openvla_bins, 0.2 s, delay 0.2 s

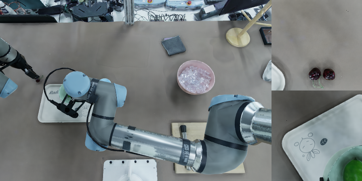R -259 35 736, -27 18 95, -83 -54 -13, 4. L -572 -99 838, 0 33 94, -70 -67 24, 76. Camera 823, 0 -34 -94

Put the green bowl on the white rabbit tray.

128 130 134 128 128 128 0 128 128 128 128 128 128 221
